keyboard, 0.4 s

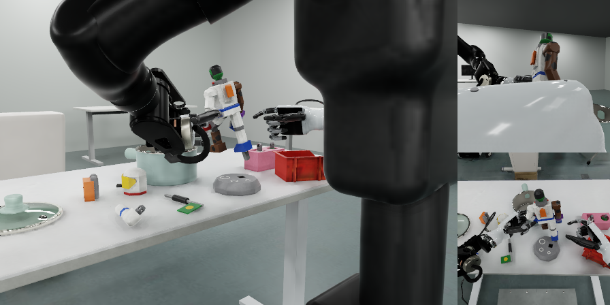R 81 75 910, -84 -34 -42, -45 0 90, 44, tips -68 127 182, -65 184 195, -65 125 142, -84 131 131, -103 137 119. L -30 62 864, 67 -39 63, -61 19 77, 19, tips 38 115 195, 42 169 209, 45 124 155, 66 127 146, 87 134 139. Camera 254, 0 18 98, 100 0 0

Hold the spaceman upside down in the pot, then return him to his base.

R> z5 L> d19 f18 s3 i1 e9 j14 x19
